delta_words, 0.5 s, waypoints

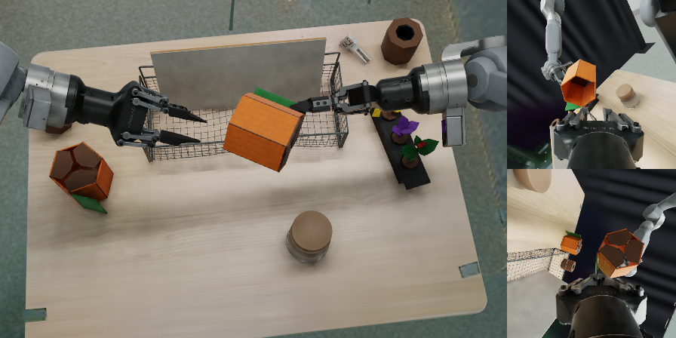R 65 838 390, -98 16 -8, -13 -94 -31, 2. L -85 831 351, 91 40 -7, -32 60 -73, 30. Camera 1077, 0 94 33, 100 0 0

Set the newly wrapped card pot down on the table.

R right 0 tipaway 0 close 2 L right 54 up 3 near 26 tipnear 1 cw 1 open 1
